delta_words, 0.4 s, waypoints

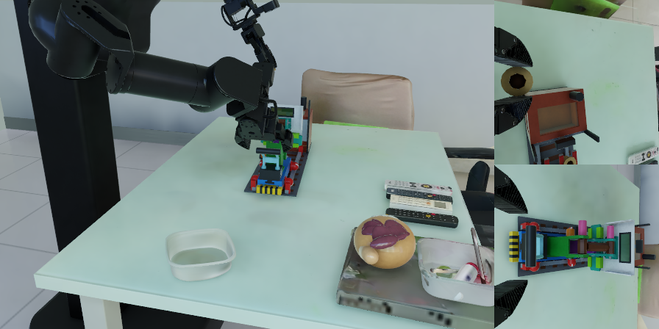R 48 389 1102, 17 64 75, 98 0 -22, 84. L 83 289 1658, 48 86 -15, -32 1 -95, 38. Camera 556, 0 37 93, 100 0 0

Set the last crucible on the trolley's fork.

R open 1 L right 12 down 21 near 159 tipnear 1 ccw 3 close 38
